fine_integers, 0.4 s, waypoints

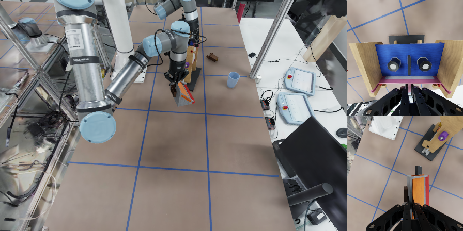R 387 -447 317, -5 -2 -100, 93 37 -5, 7. L 511 -57 301, 29 -13 -95, 28 96 -4, 9. Camera 414 -1141 1008, -3 58 -82, 100 6 0
38748,-44675,31699,-17439,-25782,675,716,51116,-5707,30128,3951,28061,-1252,915

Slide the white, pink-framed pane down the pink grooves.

38752,-44680,31700,-17438,-25780,679,0,51113,-5706,29706,3951,28046,-1265,0
